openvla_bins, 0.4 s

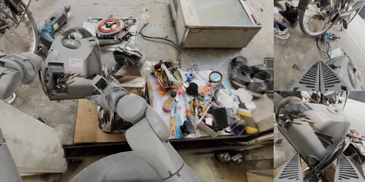R -167 -16 668, -52 -23 82, 64 -74 21, 120. L -403 -111 627, -29 -25 92, 46 -88 -9, 0. Camera 827, 0 -49 -87

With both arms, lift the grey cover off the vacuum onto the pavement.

93 143 147 115 116 134 252 95 140 146 88 103 120 0
